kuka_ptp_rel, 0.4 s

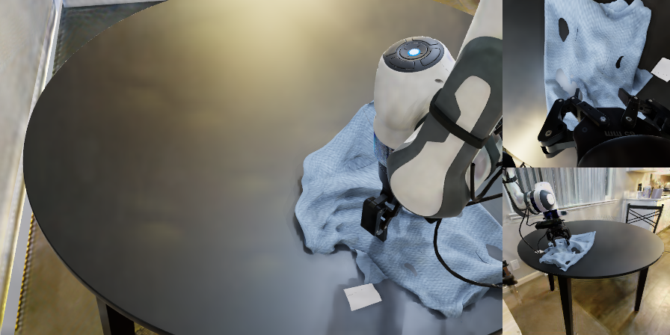R joints 2 28 -1 -135 -38 168 8, 512 21 32, 12 -15 -98, -50 84 -19, 88. Camera -151 362 806, 72 -11 -68, -16 -99 0

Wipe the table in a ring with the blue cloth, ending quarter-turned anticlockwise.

PTP_REL {A1 -12.94, A2 3.75, A3 4.01, A4 6.59, A5 2.71, A6 -1.58, A7 -15.94}
GRIP(88.4)
